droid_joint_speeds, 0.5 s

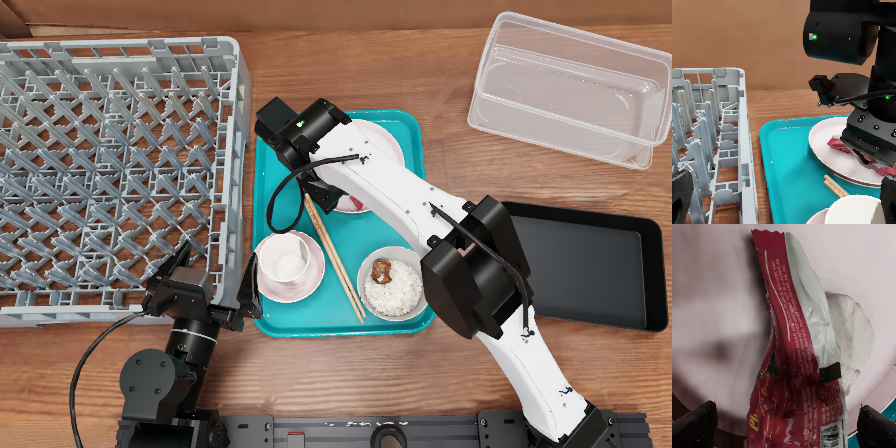R joints 43 141 126 -77 22 6, 398 28 60, 27 -27 -92, 56 -74 38, 63. L joints -5 1 1 -5 7 -1, 240 207 174, 97 -22 -8, -22 -98 4, 88. Camera 65 39 788, 33 2 -94, -2 -100 -2

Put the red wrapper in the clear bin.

[-0.03, 0.01, -0.12, 0.12, 0.00, -0.05, 0.29, 0.00, 0.00, 0.00, 0.00, 0.00, 0.00, 0.00]
